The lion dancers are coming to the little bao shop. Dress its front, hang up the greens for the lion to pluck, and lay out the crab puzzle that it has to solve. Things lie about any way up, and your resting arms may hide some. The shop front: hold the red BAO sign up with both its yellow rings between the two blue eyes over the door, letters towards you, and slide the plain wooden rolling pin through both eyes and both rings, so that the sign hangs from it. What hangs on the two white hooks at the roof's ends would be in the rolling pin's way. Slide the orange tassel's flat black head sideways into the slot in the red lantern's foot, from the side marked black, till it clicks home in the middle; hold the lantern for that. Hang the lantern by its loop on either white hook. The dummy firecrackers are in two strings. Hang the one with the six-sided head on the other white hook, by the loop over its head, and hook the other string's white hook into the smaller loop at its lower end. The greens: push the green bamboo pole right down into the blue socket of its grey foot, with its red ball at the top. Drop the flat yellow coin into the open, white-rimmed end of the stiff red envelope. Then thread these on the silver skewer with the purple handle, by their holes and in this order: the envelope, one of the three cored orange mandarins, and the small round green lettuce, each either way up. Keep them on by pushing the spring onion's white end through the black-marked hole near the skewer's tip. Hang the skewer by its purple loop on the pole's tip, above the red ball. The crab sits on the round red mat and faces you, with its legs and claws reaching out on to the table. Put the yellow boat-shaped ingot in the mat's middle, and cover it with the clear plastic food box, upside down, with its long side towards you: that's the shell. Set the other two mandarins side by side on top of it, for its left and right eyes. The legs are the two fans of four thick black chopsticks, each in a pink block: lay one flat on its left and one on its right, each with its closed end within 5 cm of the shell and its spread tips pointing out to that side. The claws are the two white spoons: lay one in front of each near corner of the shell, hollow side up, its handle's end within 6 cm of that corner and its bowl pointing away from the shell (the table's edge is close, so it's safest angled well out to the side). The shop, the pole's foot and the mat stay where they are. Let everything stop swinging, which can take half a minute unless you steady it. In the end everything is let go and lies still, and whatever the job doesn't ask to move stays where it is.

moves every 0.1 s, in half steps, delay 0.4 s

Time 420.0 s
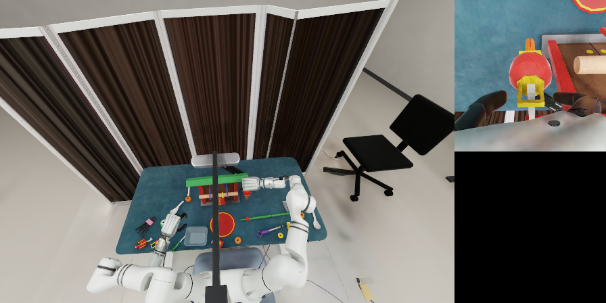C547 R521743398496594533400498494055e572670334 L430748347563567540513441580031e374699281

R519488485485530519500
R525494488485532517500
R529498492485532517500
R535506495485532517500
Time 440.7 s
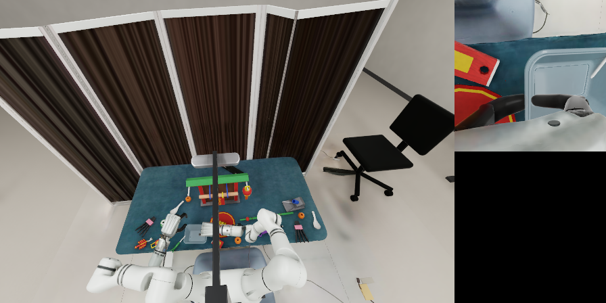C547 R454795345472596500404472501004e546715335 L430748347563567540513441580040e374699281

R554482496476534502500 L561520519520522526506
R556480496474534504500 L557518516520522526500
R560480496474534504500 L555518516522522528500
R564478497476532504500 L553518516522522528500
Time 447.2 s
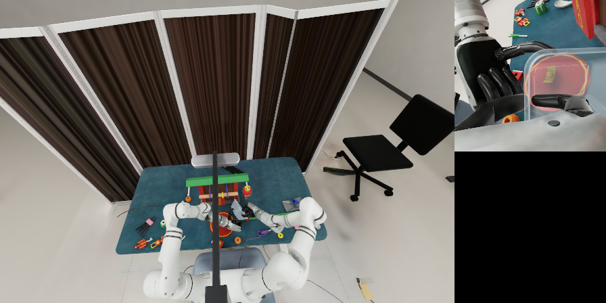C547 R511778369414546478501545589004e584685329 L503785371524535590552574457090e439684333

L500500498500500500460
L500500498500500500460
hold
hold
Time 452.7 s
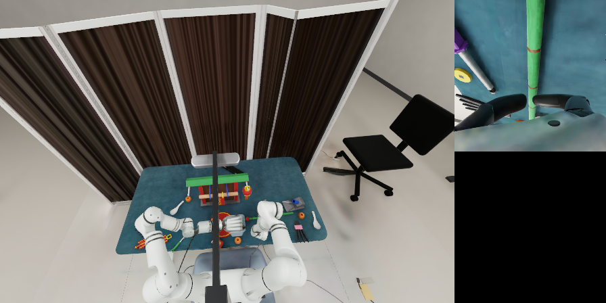C547 R558801382550586488486521597007e544699340 L501768347508598516599491505074e408685327

L496500506475472482490
L495500508477472482490
L493504510475472482490
L493504512475472482490
L489506515477472482490
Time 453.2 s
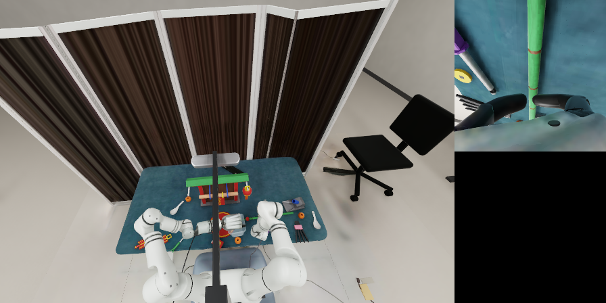C547 R558801381550586488486522597007e544699340 L500767348513599508598486517074e406688326

L489506515477472482490
L487510517479472482490
L487510519479472480490
L483514519479470480490
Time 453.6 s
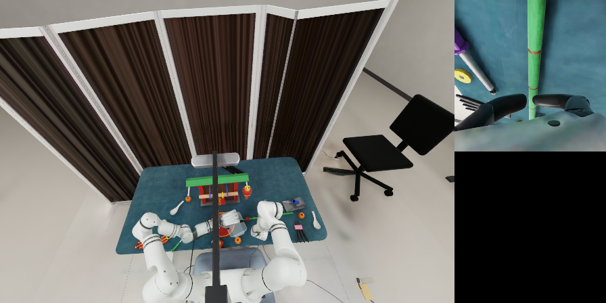C547 R558801381550586488486522597007e544699340 L499768350527596493588478541074e402695323

L481514519479470482490
L479516518477470482490
L476516522479470480490
L474518520481470481490
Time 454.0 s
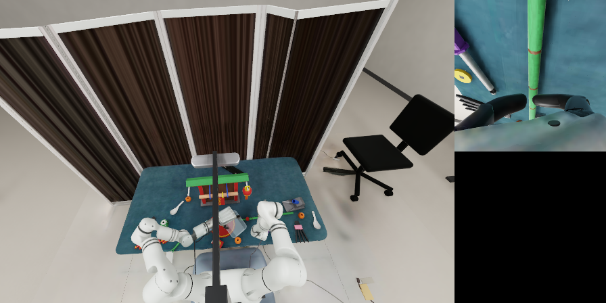C547 R558801381550586488486522597007e544699340 L496769353540591487577475559074e399701320

L474520520481470483490
L472522520481470481490
L470522520481470481490
L467526518481468483490
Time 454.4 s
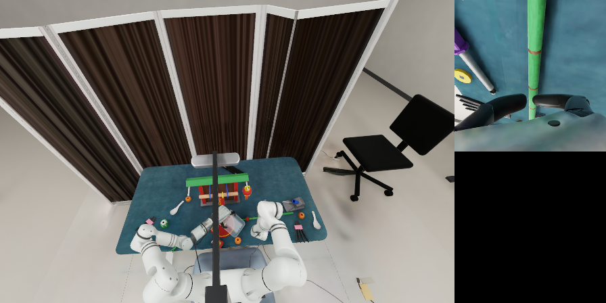C547 R558801381550586488486522597007e544699340 L492772357555582484559476577074e397708315

L467526518481468483490
L465530517481468481490
L463530517483468481490
L463532513485470483490
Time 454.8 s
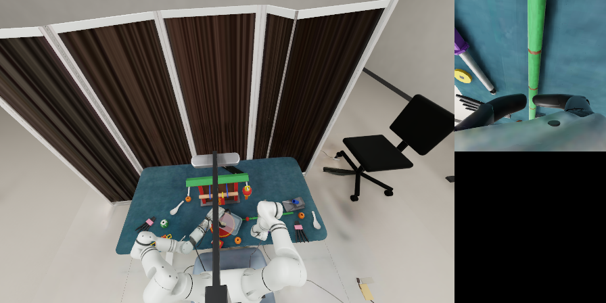C547 R558801381550586488486522597007e544699340 L486776361569572487538480590074e395715310

L469530512487476485490
L475526510489480489490
L481522507492484493490
L486518505494488494490
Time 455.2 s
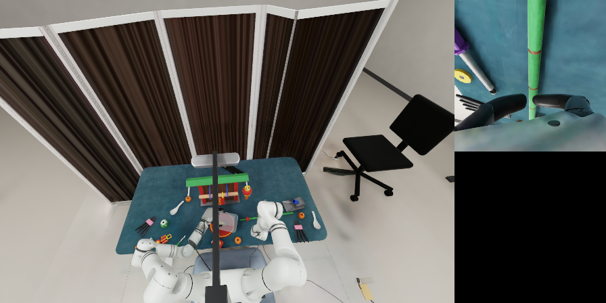C547 R558801381550586488486522597007e544699340 L479782364580560495514489598074e395722304

L488514503494490494490
L490512503496492496490
L492510503496492496490
L492510503496492496490
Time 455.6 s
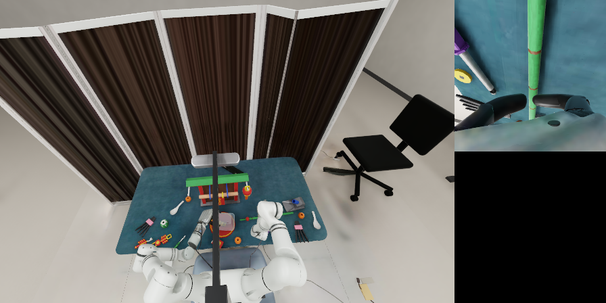C547 R558801381550586488486522597007e544699340 L474787366585553503499496600074e395726300

L492510503496494496490
L492510503496494498490
L496506502
hold
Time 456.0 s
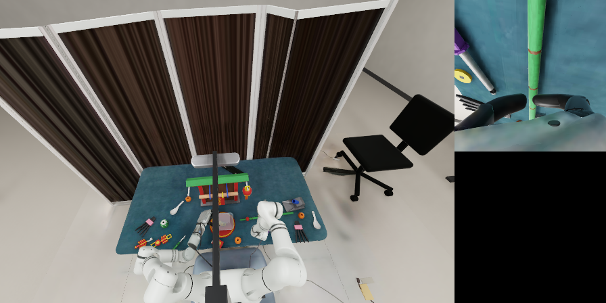C547 R558801381550586488486522597007e544699340 L472789367586551506493498600074e396728298

hold
hold
L502518498
L500532498
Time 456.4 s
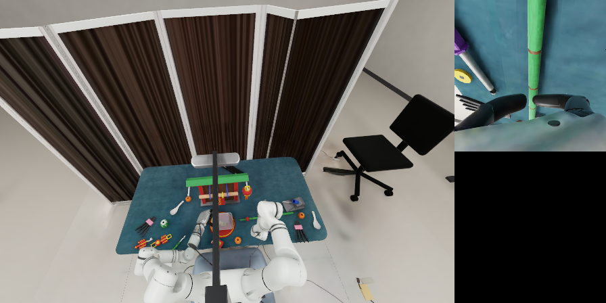C547 R558801381550586488486522597007e544699340 L471790367586550508491500600074e396729298

L502532496500500502490
L502524496
L502520496498500502490
L500520498
L502516498
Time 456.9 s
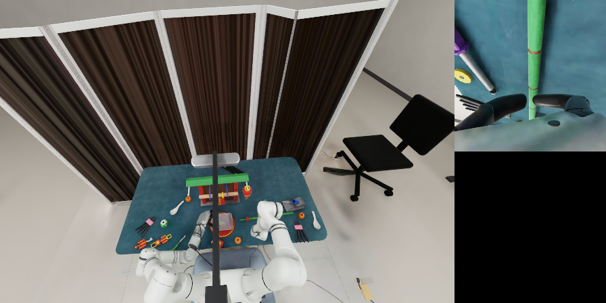C547 R558801381550586488486522597007e544699340 L470794367586550509490500599074e398730297

L504514498500500502490
L504512496
L504512498
L502512498
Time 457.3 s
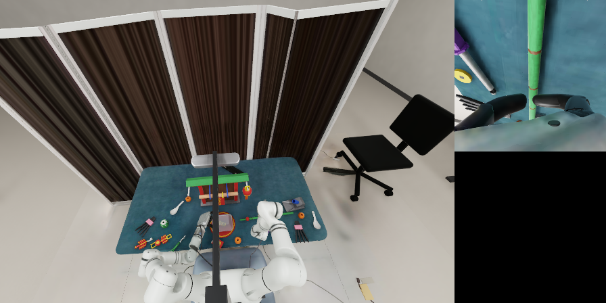C547 R558801381550586488486522597007e544699340 L470798367586551509489501599074e400732297

L502506498
L504502496
L502502498
L502502498
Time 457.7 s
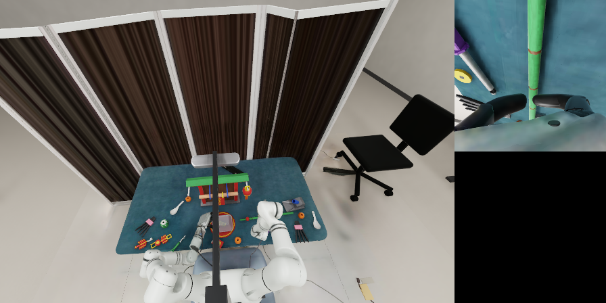C547 R558801381550586488486522597007e544699340 L470800367585551509488501599074e401734297

L502502498
L502502498
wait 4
R504516498500500500522
R506528498500500500522
R508530497500500500514
R508522499500500500505
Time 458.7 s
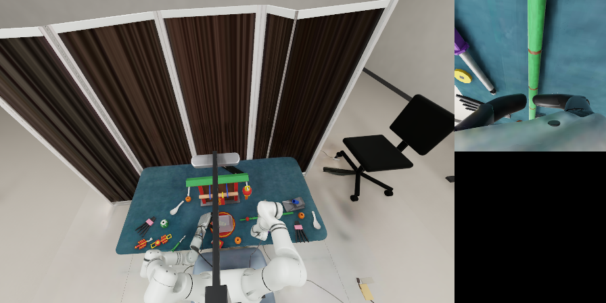C547 R558801381550586488486522597007e544700340 L471800367585551509489501599074e401734297

R506514498
R506510500
R504512500
R506514500
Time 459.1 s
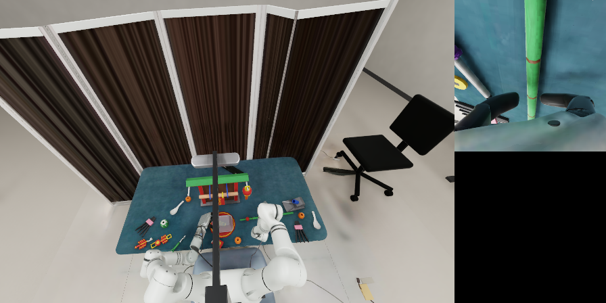C547 R559807381550586488486522597025e545704339 L471800367585551509489501599074e401734297

R504514500
R506512500
R506510500
R504506500
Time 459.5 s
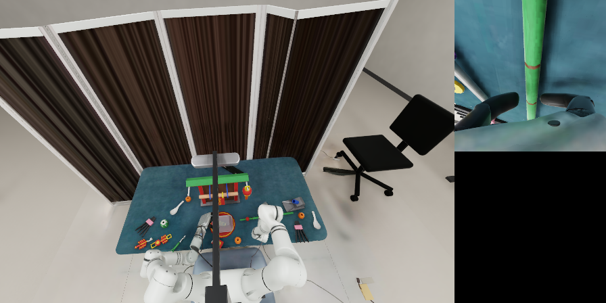C547 R559809381550586488486522597025e545706339 L471800367585551509489501599074e401734297

hold
hold
hold
hold
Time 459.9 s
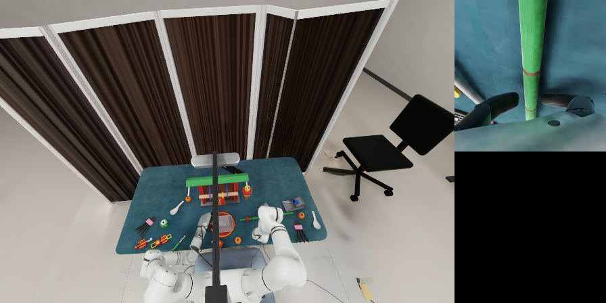C547 R560811381550586488486522597025e546708338 L471800367585551509489501599074e401734297

R502500500500500498472
R502500500500500498472
R500500500500500500491
R500498500500500500491
R500498500500500500491
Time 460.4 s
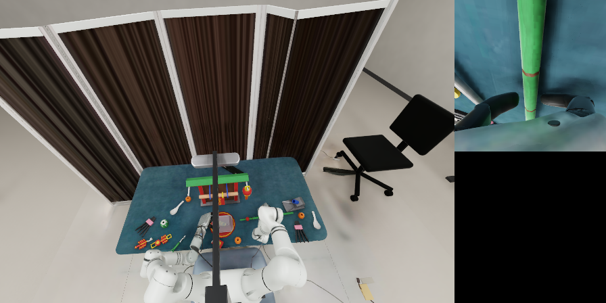C547 R560811381550586488486522597013e546708338 L471801367585551509489501599074e401734297

R500486500
R500474502
R500452504
R500436502
R500456504
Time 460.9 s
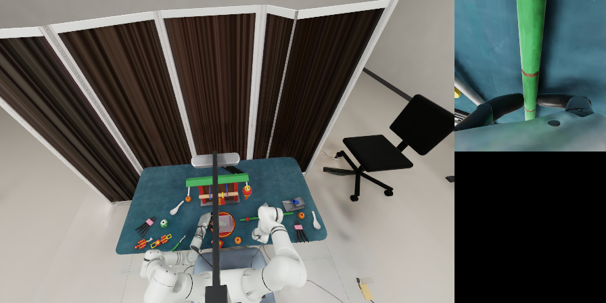C547 R560811380550586488486522596013e546707338 L471801367585551509489501599074e401734297

R500484502
hold
hold
hold
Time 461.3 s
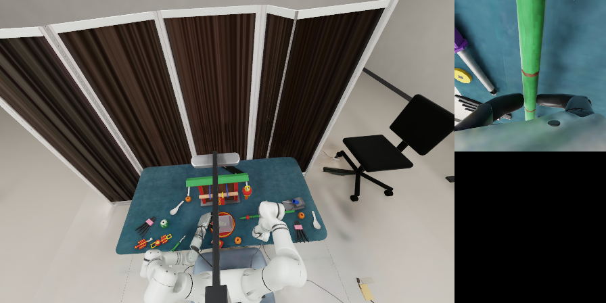C547 R560802381550586488486522597013e547700340 L471801367585551509489501599074e401734297

hold
R490474497505502514491 L500500500500498500527
R480448497510506531491 L500500500500498500527
R482434499511506535491 L500500500500498500520
R482436497509504535491 L502496500502500498505
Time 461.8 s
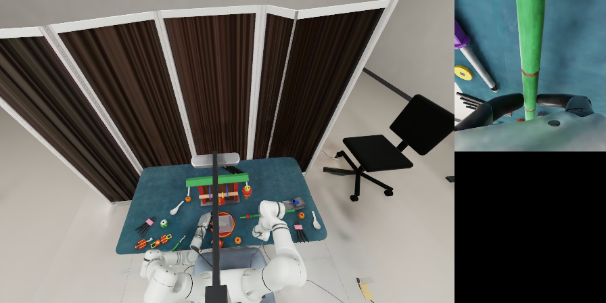C547 R560801380550586488486522597013e548698341 L471801367585551509489501599074e401734297

R486440497509502535491 L487458489502504502500
R488440499509502535491 L468424478502508506500
R494442498509502535491 L473430462505518510500
R496442498511500535491 L486456447505526516500
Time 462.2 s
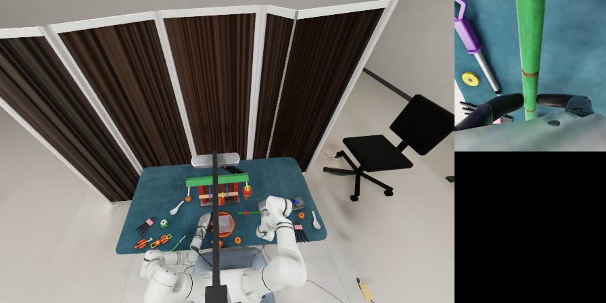C547 R556792380531595492485513598013e555690341 L471801367585551509489501599089e400733296

R502466498506500521491 L501480460503518512500
R510468497504496520491 L501488466503518512500
R506458494506494531491 L504492452505526516500
R533452494504492532491 L506502446507532519500
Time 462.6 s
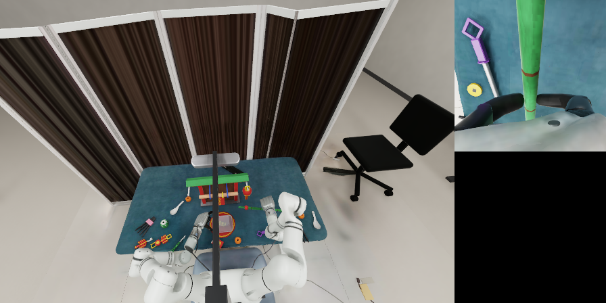C547 R552780380505600499484502599013e567681338 L467790360583556502499499600089e392725296

R541456493500488532491 L506512448505532518500
R566462503492482521491 L506528452504532520500
R577468512487476513491 L505536458504532520500
R563482513492484501491 L504526474503520512500
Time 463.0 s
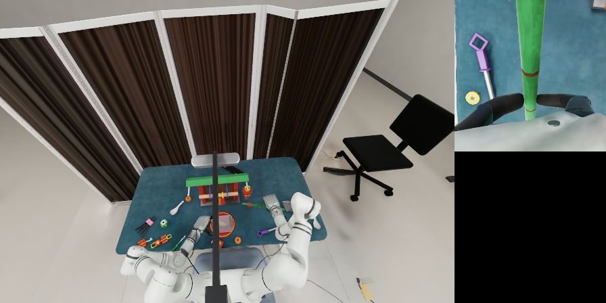C547 R552771379480598502480493598013e580674330 L468788350574566489518497598089e387718297

R550492524491490487491 L503532482503518510500
R530494532485490487491 L503542482503520512500
R531488540487488485491 L506544478501520512500
R524494526491492489491 L505526486502512506500
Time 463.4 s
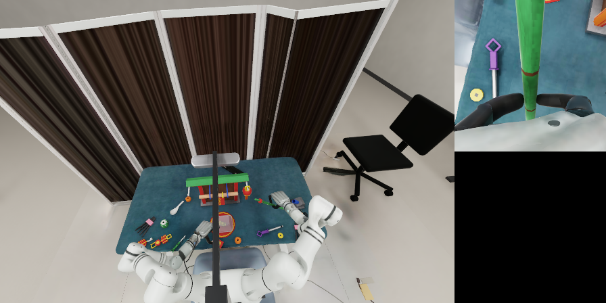C547 R562764380466594494470496595013e588665321 L468794342563575478535498593089e387716299

R518498523493496487491 L504510494
R512502523495496488491 L504500498
R508500525495496488491 L504498500
R509504519495498490491 L504498500
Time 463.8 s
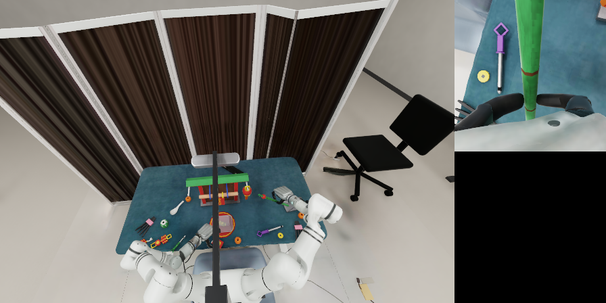C547 R567763385472595483464506593013e586660321 L468801339554580472546500589089e389716301

R507502515497498492491
R505504510496498494491
R505504512496498494491
R505502512496498494491
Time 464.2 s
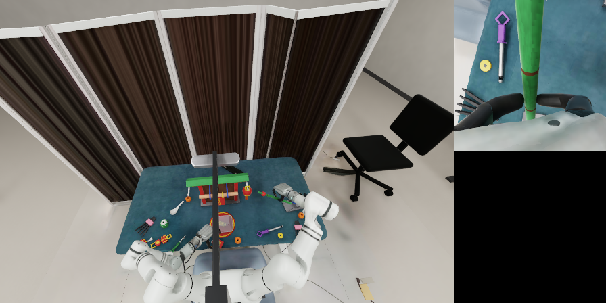C547 R570763389480596478463513592013e583659323 L468802338553580472547500588089e389717301

R507502513496498494491
R506502506
R502502502
hold
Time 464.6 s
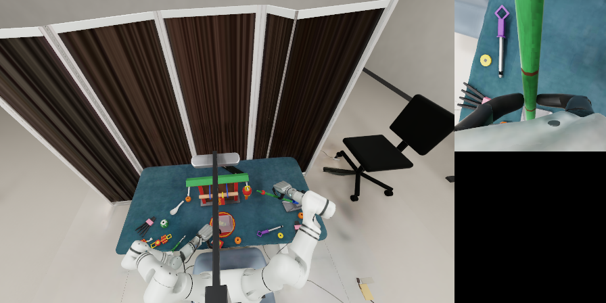C547 R570763392484596476462517591013e581659324 L469802338553580472547500588089e389717302

hold
R504508500
R508512503498502498491
R510510501
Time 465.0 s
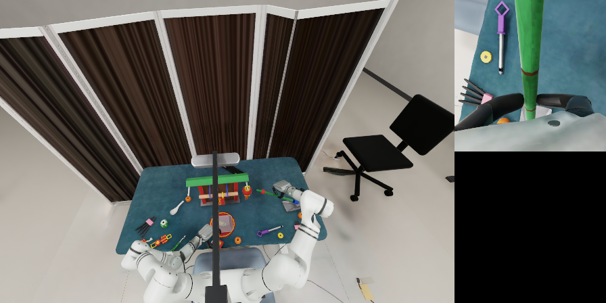C547 R571763393486596475462518591013e579659325 L469802338553580472547500588090e389717302

R508508501
R508506501
R508506501
R506506500
R506506500
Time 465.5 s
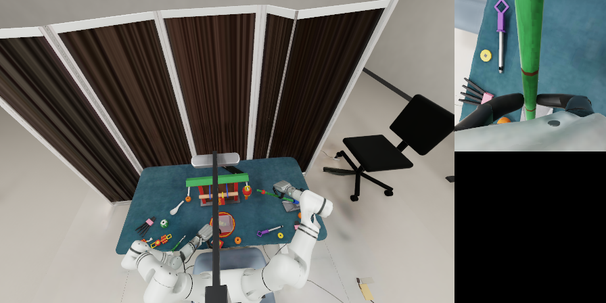C547 R572765394487596474463519591013e579660326 L469802338553580472547500588090e389717302

R506506500
R506506500
R506506500
R508506501
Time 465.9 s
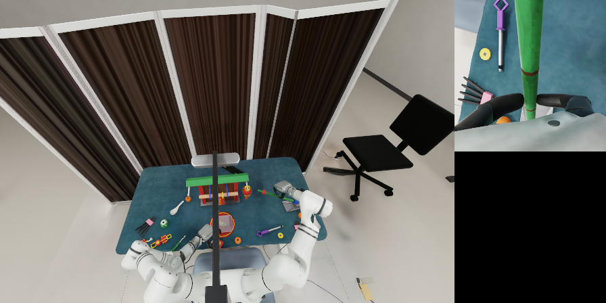C547 R573766394487596474463519591013e580661326 L469802338553580472547500588090e389717302

R508506501
R508508501
R504506500
hold
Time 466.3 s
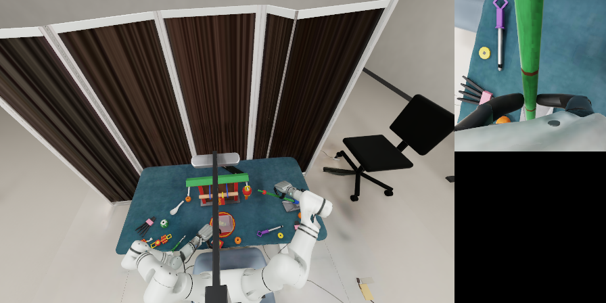C547 R574766394487596474463519591013e580662326 L469802338553580472547500588090e389717302

hold
hold
R506504500
R512506501
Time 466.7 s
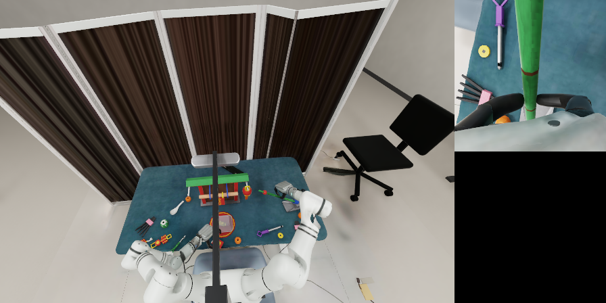C547 R575767394487596474463519591013e580663327 L469802338553580472547500588090e389717302

R516510503
R516512503
R516514503
R518516503
R518516503
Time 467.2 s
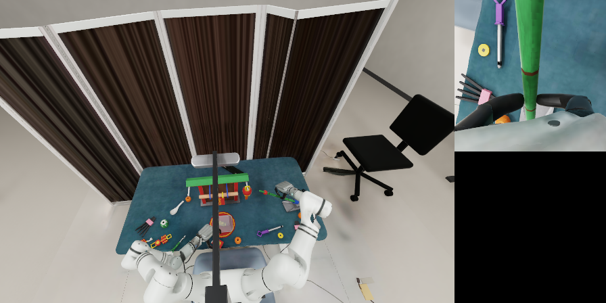C547 R576768394487596474463519591013e581665327 L469802338553580472547500588090e389717302

R518516503
R516516503
R518516503
R518516503
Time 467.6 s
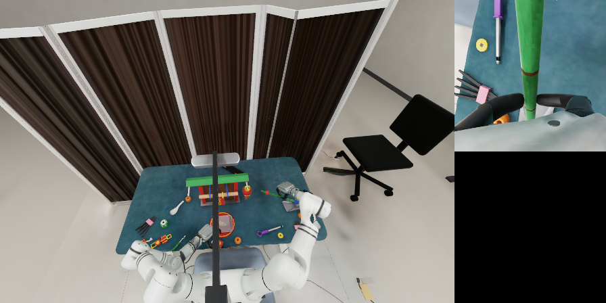C547 R579771395487596474463519591013e582668328 L469802338553580472547500588090e389717302

R518516501
R510510501
R508510501
R510510503
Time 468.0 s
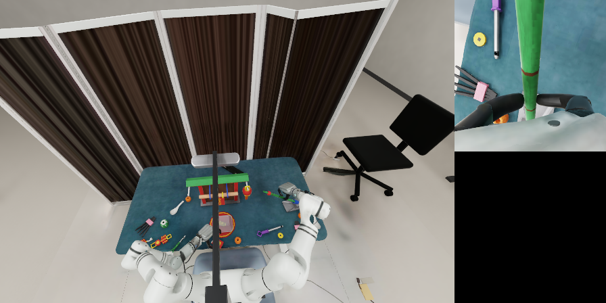C547 R583774396487596474463519591013e583672328 L469802338553580472547500588090e389717302

R510510501
R510508501
R510508501
R512510501
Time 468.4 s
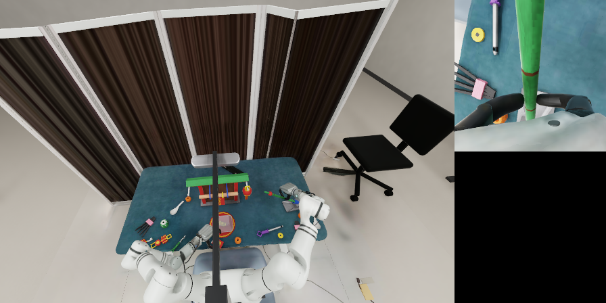C547 R585776396487596474463519591013e583675329 L469802338553580472547500588090e389717302

R508508501
R504504500
R504504500
R504502500
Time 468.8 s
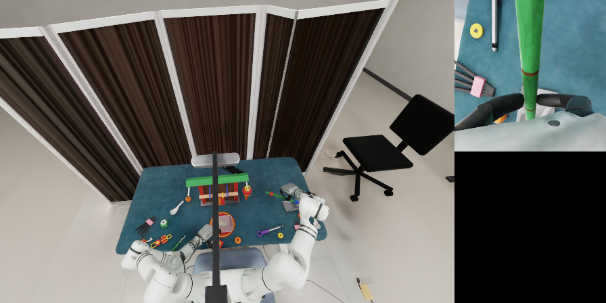C547 R587778397487596474463519591013e584677329 L469802338553580472547500588090e389717302

R504502498
R506502498
R506502498
R504502498
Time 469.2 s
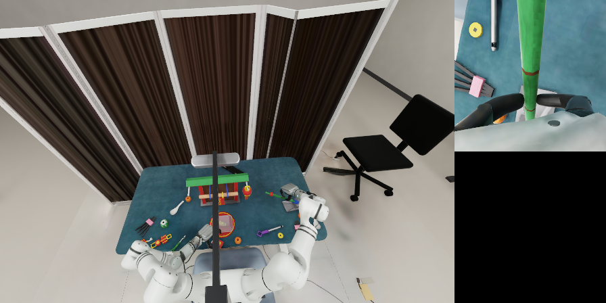C547 R587778397486596474463519591013e584679329 L469802338553580472547500588090e389717302

R504502498
R504502498
R504502498
R504502498
R504502498
R504502498
R504502498500502500539
R504502498500502500539
R504502498498502500526
R496498502500498502506
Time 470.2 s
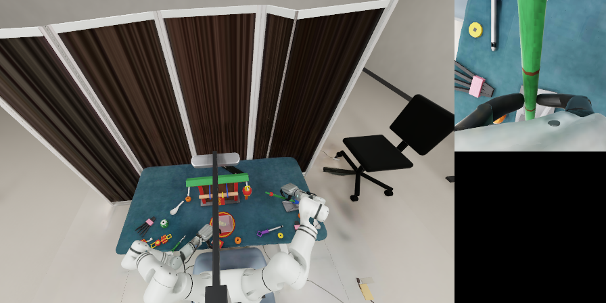C547 R587778397486596474463519591013e584679329 L469802338553580472547500588090e389717302

R496498504
hold
hold
R507456492498496498500
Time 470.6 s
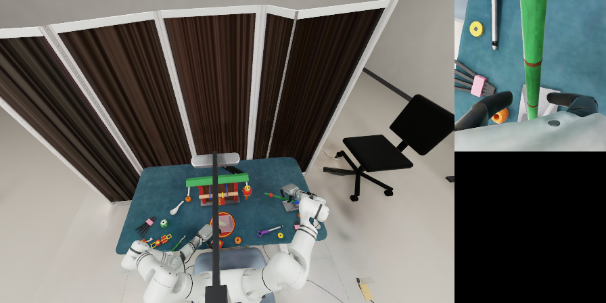C547 R588779397487596474464520591041e584679329 L469802338553580472547500588090e389717302

R515412485498490496500
R522418468500480496500
R520456443498474496500
R517480435496474496500
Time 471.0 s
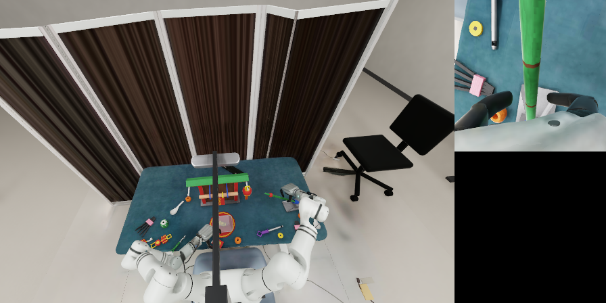C547 R587778396487595473463520590041e584678328 L469802338553580472547500588090e389717302

R501492438500476498500
R487506433502476500500
R479514426500478504500
R487506457500488504500
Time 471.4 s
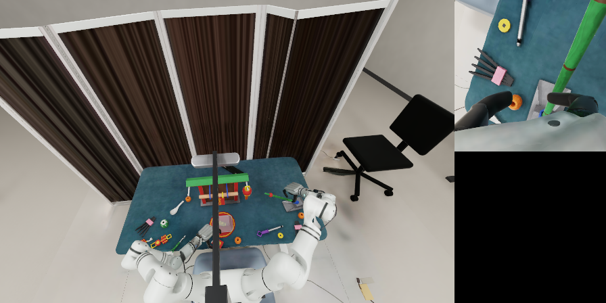C547 R591766388493595471451522584041e586669325 L469802338553580472547500588090e389717302

R483514463502490504500
R473526456506486502500
R466536439504484506500
R475524460502490506500
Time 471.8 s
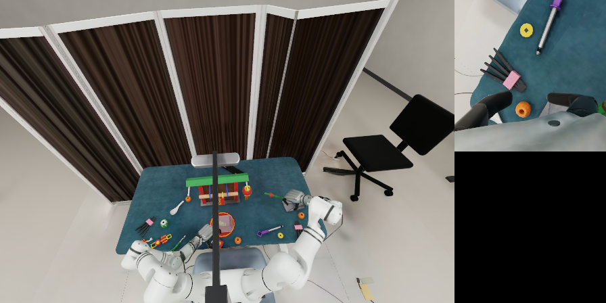C547 R589767374498596470437522575041e589667321 L469802338553580472547500588090e389717302

R477532464502492506500
R475542462506488506500
R472554450505486508500
R480536466504492506500
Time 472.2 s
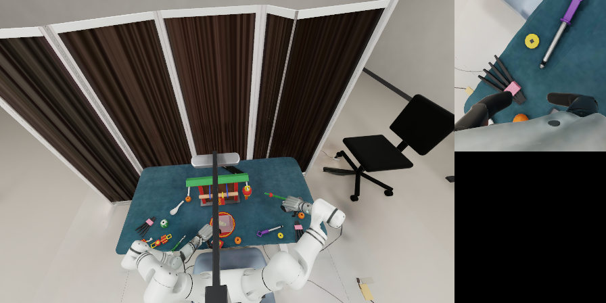C547 R584772367500597474430519569041e592669319 L469802338553580472547500588090e389717302

R484540473504494506500
R486552471510490507500
R485562463508490507500
R488544473506494506500
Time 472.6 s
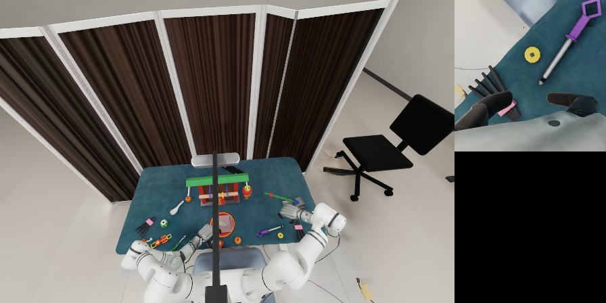C547 R580781358498597478424513563041e595678318 L469802338553580472547500588090e389717302

R491536483506494506500
R495536488506494504500
R495536486504496504500
R495528490504498502500
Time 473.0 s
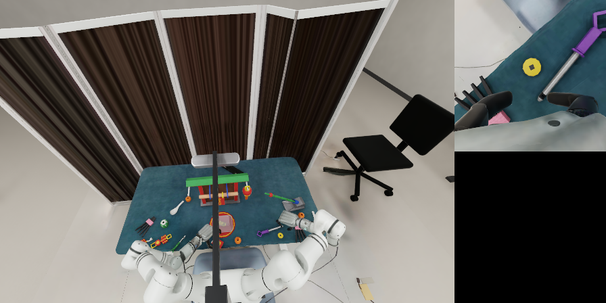C547 R578790353497598483420508559041e598687316 L469802338553580472547500588090e389717302

R497522492504498502500
R496516494
R498514494502498502500
R496514496
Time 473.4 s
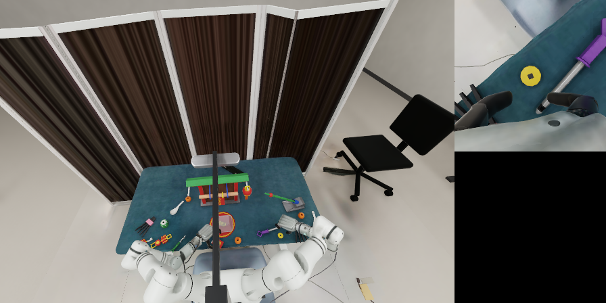C547 R577797351494599486418503557041e599696313 L469802338553580472547500588090e389717302

R498514496502498502500
R498512496
R498510496502498502500
R498506498
